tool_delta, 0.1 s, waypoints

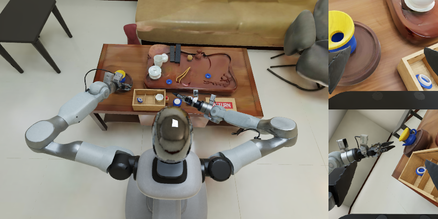R 68 967 622, -90 -4 44, 20 86 47, 85. L -253 1015 745, 30 68 67, 91 1 -42, 91. Camera 1176, 1 88 47, 100 -1 0

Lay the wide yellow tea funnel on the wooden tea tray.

R501500500499499499501 L506444503501500499501
